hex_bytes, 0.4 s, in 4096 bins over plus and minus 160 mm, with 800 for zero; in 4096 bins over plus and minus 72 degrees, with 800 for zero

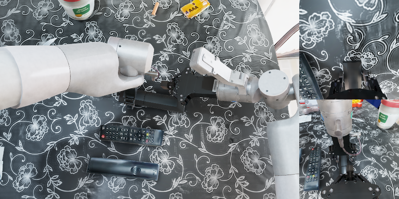R 65 780 278, -86 46 20, 23 1 97, 0. L -18 860 278, 0 100 0, 17 0 98, 47. Camera 878, 3 96 29, 100 -3 0

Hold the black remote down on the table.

800800800800800800FFF7FC80180680080080073B
